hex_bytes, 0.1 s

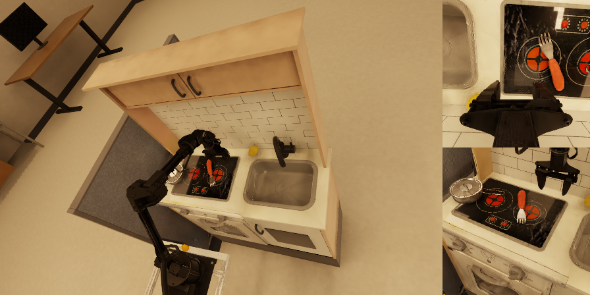R -332 695 514, 0 100 3, -97 -1 24, 51. Camera 844, -35 73 59, 90 43 0

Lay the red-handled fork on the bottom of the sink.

7FB89482680881C7891B8
